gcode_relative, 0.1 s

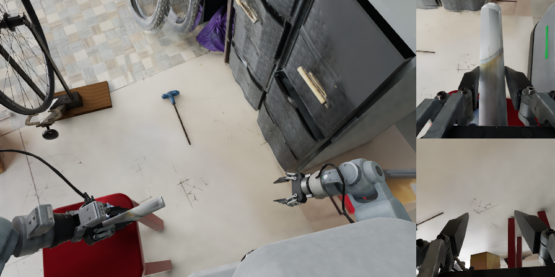R 256 -183 242, 16 52 -84, -96 29 -1, 59. L 244 259 453, 10 -68 -72, -98 -20 6, 31. Camera 114 81 1194, 37 -8 -93, -21 -98 0

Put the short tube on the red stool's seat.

T1 G91 G1 X0.0 Y0.0 Z0.0 A0.0 B0.0 C0.0 S59.6
T2 G91 G1 X-4.3 Y5.1 Z1.0 A0.1 B0.0 C0.2 S0.0
